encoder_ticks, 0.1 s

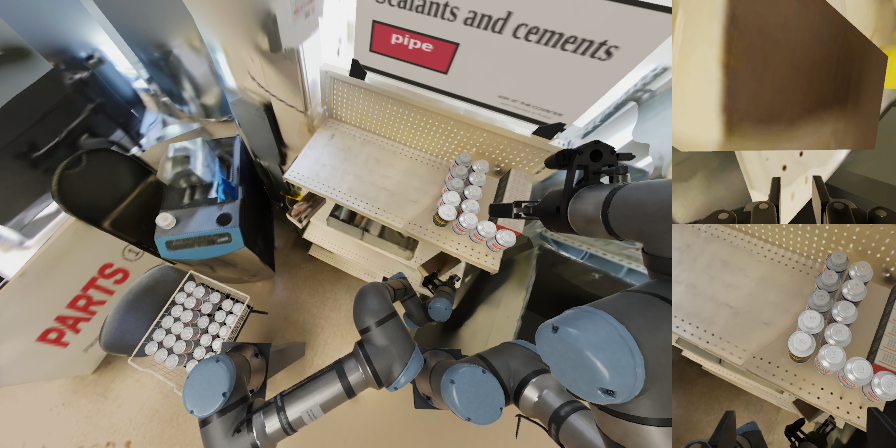R joints -71 -53 -113 -78 82 15, 368 -359 409, 47 1 -88, 2 -100 0, 88. L joints -151 -177 -61 12 102 -103, 357 -507 -269, 51 -49 -70, 51 -48 71, 25. Camera 120 2 874, 41 2 -91, 3 -100 -1
1236,1448,767,1161,2981,2221,88,326,32,1350,2188,3210,874,25

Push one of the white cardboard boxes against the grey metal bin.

1236,1448,767,1161,2981,2221,88,327,-20,1490,2084,3257,826,25
